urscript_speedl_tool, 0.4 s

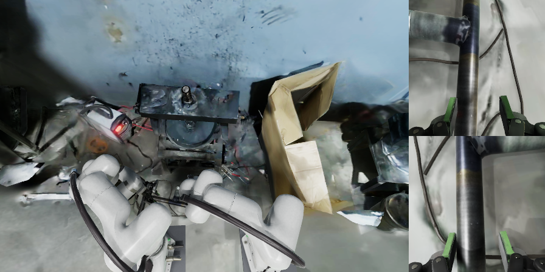R -48 1650 356, -51 86 -4, 19 16 97, 56. L -296 1598 393, 53 80 -29, -12 -26 -96, 56. Camera 1668, 1 88 48, 100 -1 0

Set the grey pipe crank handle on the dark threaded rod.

speedl(in_tool([-0.003, -0.001, 0.003, 0.00, 0.00, 0.00]), a=5) # right
rq_move(96) # right
speedl(in_tool([-0.017, -0.007, 0.051, -0.03, 0.00, 0.06]), a=5) # left
rq_move(96) # left
